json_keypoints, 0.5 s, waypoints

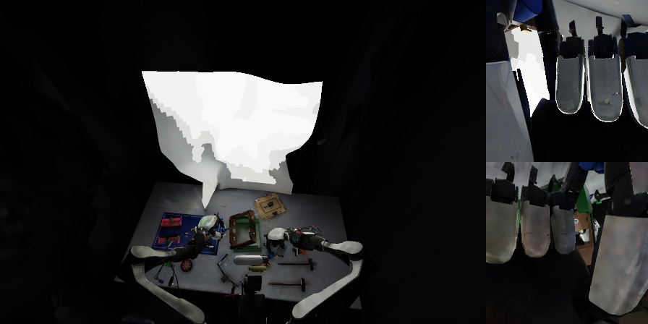R 315 -151 18, -65 59 -48, -75 -60 28, 22, tips 44 96 68, 47 48 74, 26 76 6, 41 75 -7, 54 72 -21. L 427 105 72, 3 -95 -32, 100 3 1, 22, tips 46 -94 67, 45 -46 69, 25 -71 7, 30 -78 -18, 50 -69 -22. Camera -42 23 1209, 64 -3 -77, -3 -100 1
{"right": {"points": [392.6, -221.9, 76.1, 330.6, -138.5, 12.4, 298.8, -163.8, 24.5], "thumb": [44.0, 95.8, 68.1], "index": [46.5, 47.6, 74.5], "middle": [26.0, 75.7, 6.5], "ring": [40.7, 74.6, -7.5], "little": [54.3, 72.2, -21.3]}, "left": {"points": [423.7, 218.2, 110.5, 448.1, 105.3, 71.9, 406.3, 104.1, 71.6], "thumb": [45.6, -93.9, 66.6], "index": [44.6, -45.8, 69.2], "middle": [25.4, -71.1, 6.6], "ring": [30.0, -77.8, -17.6], "little": [50.4, -68.9, -21.7]}}

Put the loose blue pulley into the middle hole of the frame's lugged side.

{"right": {"points": [391.6, -221.9, 74.6, 320.7, -145.3, 14.5, 305.7, -157.3, 20.3], "thumb": [44.1, 92.9, 67.3], "index": [46.4, 50.5, 73.5]}, "left": {"points": [425.2, 219.4, 112.0, 439.0, 106.2, 73.3, 419.0, 105.6, 73.1]}}
